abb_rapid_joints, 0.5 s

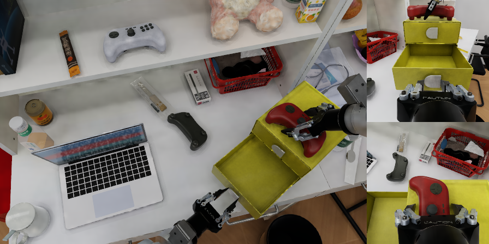R joints 94 38 -152 119 111 -21 -2, 462 -287 230, 45 24 -86, 48 -87 1, 80. L joints 49 -41 37 -123 -36 15 -7, 333 -95 116, 44 -81 -39, -88 -48 0, 37. Camera 175 73 922, 45 -10 -89, -21 -98 0
T_ROB_R: MoveAbsJ [93.9,38.0,-152.3,118.8,110.6,-21.3,-1.7], vmax, fine, tool0;
T_ROB_R: g_MoveTo 80.0;
T_ROB_L: MoveAbsJ [49.1,-40.8,37.5,-122.6,-35.5,14.9,-6.5], vmax, fine, tool0;
T_ROB_L: g_MoveTo 37.5;

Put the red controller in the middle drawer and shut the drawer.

T_ROB_R: MoveAbsJ [95.3,38.3,-152.9,118.6,111.0,-23.0,-3.1], vmax, fine, tool0;
T_ROB_R: g_MoveTo 23.8;
T_ROB_L: g_MoveTo 0.0;
